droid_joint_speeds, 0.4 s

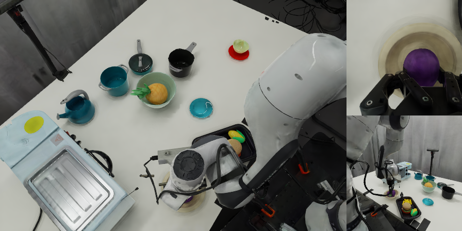R joints -5 34 32 -137 -56 158 -71, 367 270 33, 0 -1 -100, -54 -84 1, 56. Camera 287 389 890, 35 -29 -89, -64 -77 0

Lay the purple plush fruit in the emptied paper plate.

[-0.01, -0.01, 0.01, -0.01, 0.01, -0.01, 0.00, 0.82]
